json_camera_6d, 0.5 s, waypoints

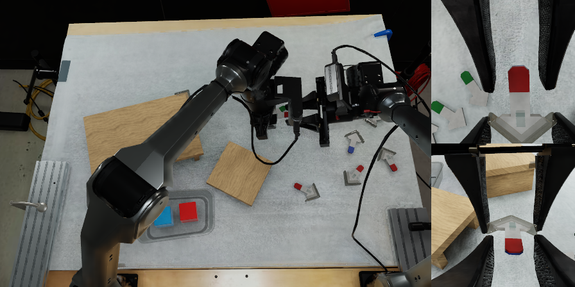R 167 -63 801, -93 9 35, 4 -94 35, 30. L 121 -63 809, 38 34 86, -4 94 -35, 44. Camera 837, -2 -36 -93
{"right": {"position": [0.167, -0.063, 0.801], "rotation": [-0.363, -0.338, -0.868, 0.042, -0.937, 0.347], "gripper": 0.030}, "left": {"position": [0.121, -0.063, 0.809], "rotation": [0.923, -0.099, -0.371, -0.040, 0.937, -0.348], "gripper": 0.044}}

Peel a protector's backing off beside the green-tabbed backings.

{"right": {"position": [0.172, -0.064, 0.800], "rotation": [-0.362, -0.338, -0.868, 0.042, -0.937, 0.347], "gripper": 0.000}, "left": {"position": [0.121, -0.062, 0.809], "rotation": [0.924, -0.098, -0.370, -0.040, 0.937, -0.348], "gripper": 0.000}}
